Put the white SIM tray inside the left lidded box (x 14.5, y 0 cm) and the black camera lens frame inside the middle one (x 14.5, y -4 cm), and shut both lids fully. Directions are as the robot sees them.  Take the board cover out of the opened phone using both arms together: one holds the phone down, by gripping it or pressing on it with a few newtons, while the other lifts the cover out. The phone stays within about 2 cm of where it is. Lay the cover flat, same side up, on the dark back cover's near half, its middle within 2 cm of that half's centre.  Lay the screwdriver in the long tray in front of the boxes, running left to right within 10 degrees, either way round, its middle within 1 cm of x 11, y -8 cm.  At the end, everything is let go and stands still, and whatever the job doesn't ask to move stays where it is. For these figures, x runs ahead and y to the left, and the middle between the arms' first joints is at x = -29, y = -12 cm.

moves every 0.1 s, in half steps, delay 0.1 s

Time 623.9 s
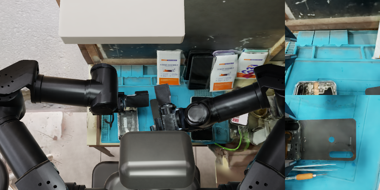C577 R523823287500600500599500517068e601733294 L475812328500583556500556417023e413734295

L506508515e513464517
L497504513
L499504511502500501500
L502508508
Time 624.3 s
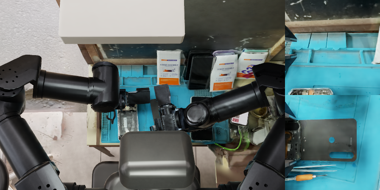C577 R523823287500600500598500517068e600732295 L476813331500582557500557418023e415729297

L504508507e513474511
L503510505e514470513
L500504515
L500504506
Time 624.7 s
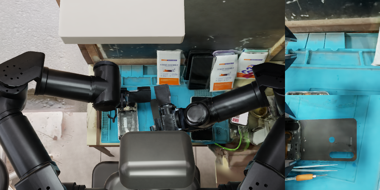C577 R523823287500600500599500517068e600732295 L477815333500582557500557418023e417726299

Re495490505
Re495490505
hold
hold
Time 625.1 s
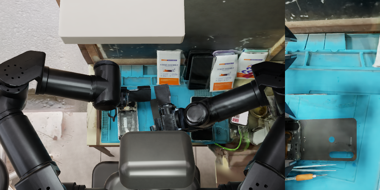C577 R523823287500600500599500517068e600731296 L477815333500582557500557418023e417726299

hold
R500500500500498500514 L501510504
R500500500500498500511 L500522508501500498500
R500502500500500500508 L500524508
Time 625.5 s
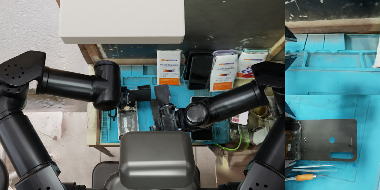C577 R523823286500600500598500518077e600731296 L477816335501581558500558419023e418726299

L497520505
L498510509
L498506509e508488506
R500494500 L500500508e508486506
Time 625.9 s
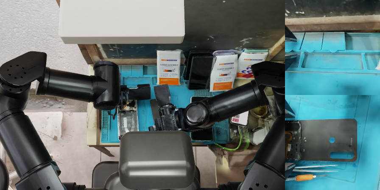C577 R523823286500600500598500518078e600731296 L477819336501582557501557418023e418727299

R500486500 L498492509
R505472503502502501495 L499488504501500502495
R508464508504504501495 L499486504501500502495
R523462517511510501491 L502480506502500499494
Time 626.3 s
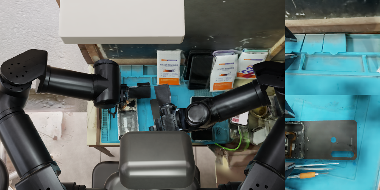C577 R523819286500600501599500517074e603729295 L477818337500582557500557418019e419725300

R533464524515516502493 L502476508
R551474528519522501487 L499474513500500500493
R562480531523526502490e559482458 L500476516500500500495
R568484530523528500486e558484454 L500476523502500499495
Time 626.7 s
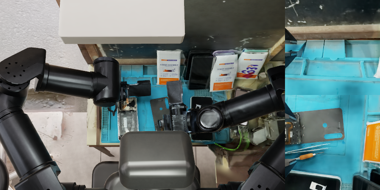C577 R532813293499599515600500503061e611726289 L477814339500582558500558418012e418722300

R568484532522528498490 L498478525e503472503
R568484532522528498486 L497482528e505472505
R568484530522530496490 L497486530
R558494524520526497485 L499492521
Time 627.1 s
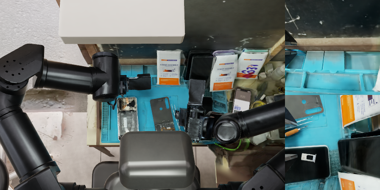C577 R545809301506594532598500483046e620725281 L477811344501582558500558418010e419718301

R546506517515520496489 L499494513
R533520506507512496485 L499486498500500500506
R519528503504506499490 L499474488500500500506
R510526499500504500491 L521484472500500500512
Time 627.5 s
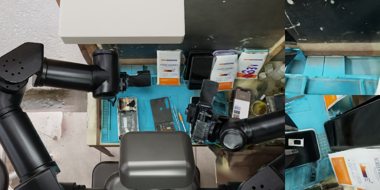C577 R551812304510591540597501474029e623727277 L477808343500582558500558418015e420717301

R505520497498502499495e490500511 L544502462500500500509
R501510498e491494515 L554530453498502501506
L546544455
L526536466
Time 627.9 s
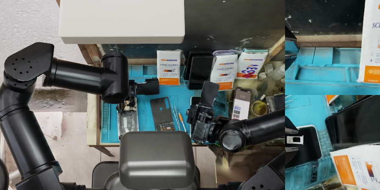C577 R552814303511592539596500473025e622727278 L484810337500581559500559419023e424720303

L515536486
L511538501
L505534503
Re491490513 L501524504
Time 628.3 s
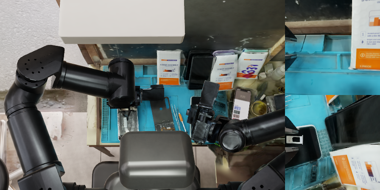C577 R552814303511592539596500473025e622726279 L488818335500582558500558418023e429726303

Re490488515 L498512509
L498506509e505492503
L500500508
L500492508
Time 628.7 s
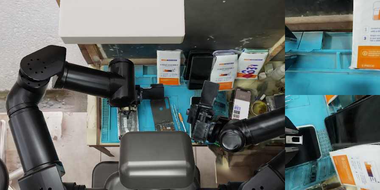C577 R552814304511591539596500473025e621725280 L488819337500582558500558418023e429726304

L499488504500500500495
L499486504500500500495
Re490488515 L500480506502500499493
Re488486516 L500476508502500499495
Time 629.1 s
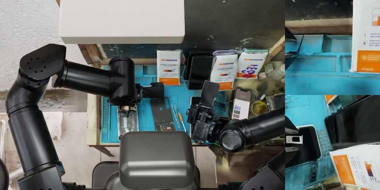C577 R552814303511592538596500473025e620725280 L488817337500582558500558418018e429724304

L499474513500500500493
L500476516500500500495
L500476523502500499495
L498478523
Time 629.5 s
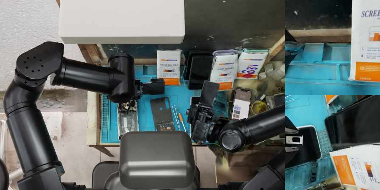C577 R552814304511591539596500473025e619724282 L488813340501582557500557418011e429721304

L497482528
Re490488515 L497486530
Re488488516 L500492523
L501496512
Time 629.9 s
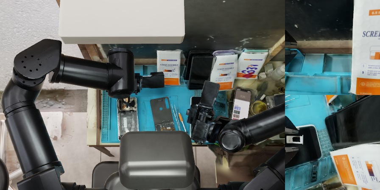C577 R552814303511592539596500473025e619723283 L488810345500581558500558419010e429718304

L499486496500500500506
L499472488500500500506
L494472485500500500505
Re489490513 L488480485
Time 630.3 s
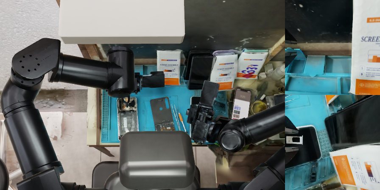C577 R552814304511591539596500473025e618722284 L487807343500582558500558418015e427716304

Re487488514 L470482473e470478489
L457478464e457472485
L442480468
L434486470498500501500
